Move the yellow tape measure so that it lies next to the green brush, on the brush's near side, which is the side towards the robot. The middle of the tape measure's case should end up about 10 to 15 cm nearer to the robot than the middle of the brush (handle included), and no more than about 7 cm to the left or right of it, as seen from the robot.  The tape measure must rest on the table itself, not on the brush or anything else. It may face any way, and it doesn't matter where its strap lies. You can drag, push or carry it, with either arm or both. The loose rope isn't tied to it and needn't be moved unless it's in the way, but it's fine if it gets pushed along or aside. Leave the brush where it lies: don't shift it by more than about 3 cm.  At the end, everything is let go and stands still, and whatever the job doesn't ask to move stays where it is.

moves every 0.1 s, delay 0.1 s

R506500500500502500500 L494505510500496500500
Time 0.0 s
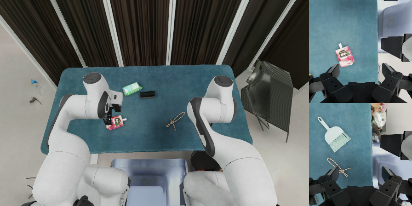C561 R566728348500600496494496400085e562641233 L444727356502600499497499400085e436641239

R513500500500505500500 L489511519500493500500
R522500499500508500500 L483517530499489500500
R529500498500510499500 L479524537498486501500
R533500498500511499500 L478526540497485501500
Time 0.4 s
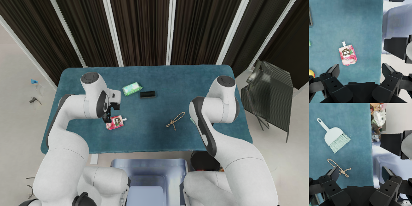C561 R569728348498600496490496401085e562641233 L441729361503600502503502400085e436640242

R536500496500512498500 L477527543496485501500
R538500495500513498500 L477527544496485501500
R539500494500514497500 L476526545496485501500
R530500495500511497500 L482520534497489501500
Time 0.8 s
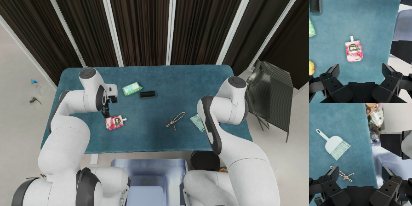C561 R578728347497600497479496402085e560641233 L435735372503600502517501401085e438636256

R530500493499511497500 L482520534497488501500
R531500492499511497500 L482521536498487501500
R535500490499513497500 L479522539498485501500
R529499492499510497500 L483519531498489501500
